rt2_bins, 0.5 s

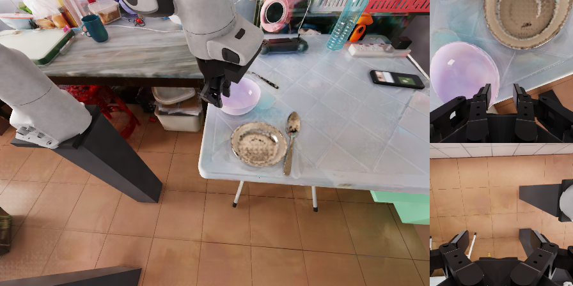R 321 -252 299, -5 1 -100, -100 4 5, 85. L 504 278 124, 10 17 -98, -48 -85 -20, 32. Camera 521 -70 441, -7 54 -84, 100 7 -3

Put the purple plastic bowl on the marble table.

0 128 128 128 128 128 128 0 128 128 128 128 127 128 160
